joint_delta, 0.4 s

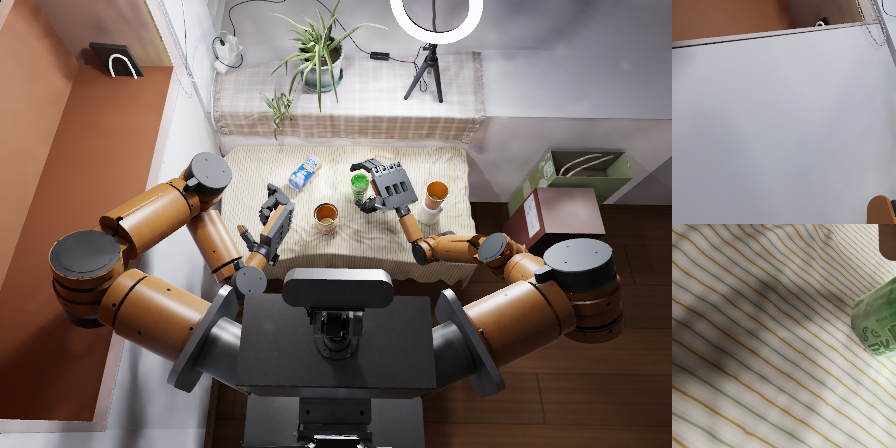R joints 136 -89 -30 24 -50 -75 2, 527 -77 67, 11 60 -80, -99 17 -1, 96, tips -93 -64 157, -137 -164 150, -113 -184 148, -37 -90 43, -19 -109 34. L joints -159 -101 22 106 5 -119 158, 365 267 195, 45 87 -20, 86 -36 35, 116, tips -96 58 161, -153 181 143, -127 202 140, -37 90 41, -19 109 33. Camera -221 3 1391, 42 0 -91, 1 -100 1

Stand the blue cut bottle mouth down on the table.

R498499500501499497494504t500501501i497497499m497496499r500500500l500500500 L500500500500500500500499t501500500i500500500m500500500l500500500
